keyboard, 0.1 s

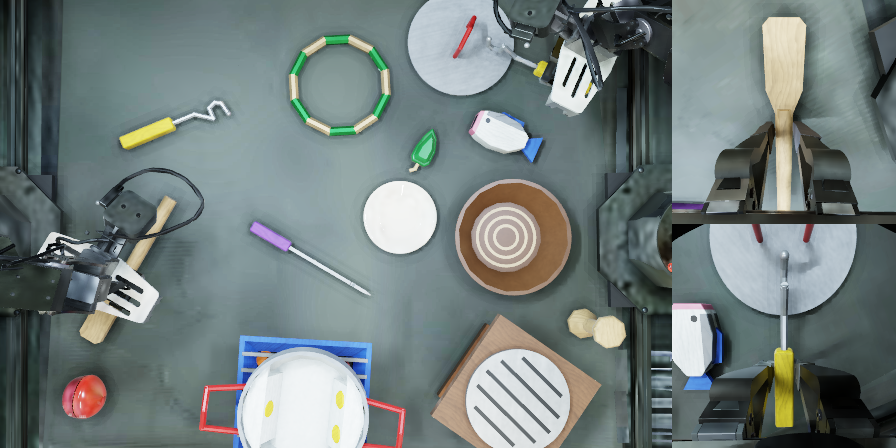R 292 800 230, -16 98 7, 42 0 91, 17. L -284 823 -50, 2 100 0, -87 1 50, 17. Camera 844, 1 100 3, 100 -1 0

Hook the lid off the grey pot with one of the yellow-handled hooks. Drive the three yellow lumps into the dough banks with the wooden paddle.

R> a1 f2 w2 x17 L> f2 x17
